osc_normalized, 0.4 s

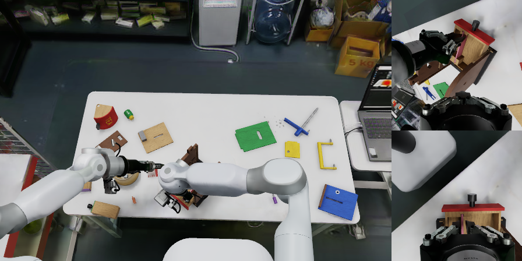R 418 65 50, 8 -7 -99, 64 77 -1, 12. L 499 142 176, 28 -71 -65, 29 71 -65, 0. Camera 48 -13 1338, 46 3 -89, 3 -100 -2

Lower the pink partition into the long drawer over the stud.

[-0.023, 0.013, 0.227, 0.000, 0.000, 0.000, 0.73, 0.000, 0.000, 0.000, 0.000, 0.000, 0.000, 1.00]
